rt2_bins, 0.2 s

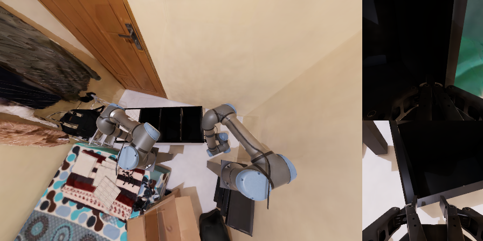R 299 -143 362, 2 50 -86, 99 -11 -4, 45. L 146 653 285, -48 7 -88, -87 -14 46, 0. Camera 71 -20 1598, 31 15 -94, 18 -98 -10

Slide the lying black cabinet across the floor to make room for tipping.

0 128 128 128 128 128 128 128 124 126 128 128 128 129 254
